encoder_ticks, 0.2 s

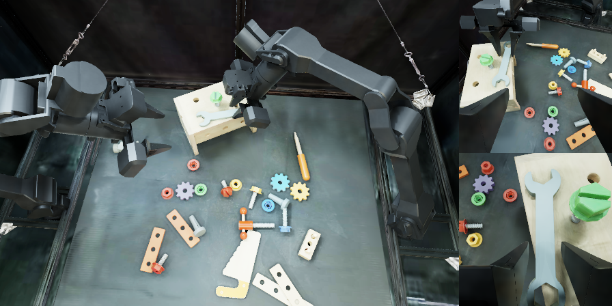R joints -23 128 123 -65 -24 -46, 246 -10 149, -13 50 -85, 97 25 0, 33. L joints 0 68 72 -44 -2 -1, 101 133 279, 24 -73 -64, -95 -31 0, 72. Camera -182 -18 793, 43 2 -90, 5 -100 0
1791,3499,3449,1313,1777,1524,33,2052,2824,2872,1544,2028,2035,72

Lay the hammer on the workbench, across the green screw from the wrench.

1779,3405,3358,1297,1777,1508,34,2072,2788,2791,1545,1965,1968,63
